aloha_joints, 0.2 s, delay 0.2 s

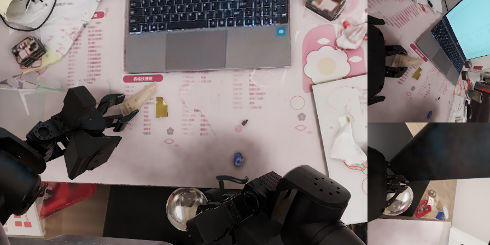R joints 24 -31 42 -91 27 -22 56, 0 -14 -4, -41 72 -56, 87 50 0, 4. L joints 34 32 -18 -120 -3 34 -23, 257 142 17, 44 -48 -76, -76 -66 -2, 38. Camera 153 -203 853, 8 25 -97, 2 -97 -25
[0.597, 0.565, -0.306, -2.090, -0.058, 0.596, -0.393, 0.37, 0.417, -0.547, 0.738, -1.593, 0.476, -0.387, 0.977, 0.04]

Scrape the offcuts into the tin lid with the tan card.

[0.644, 0.533, -0.394, -2.160, -0.123, 0.666, -0.324, 0.31, 0.417, -0.547, 0.738, -1.593, 0.476, -0.387, 0.977, 0.00]
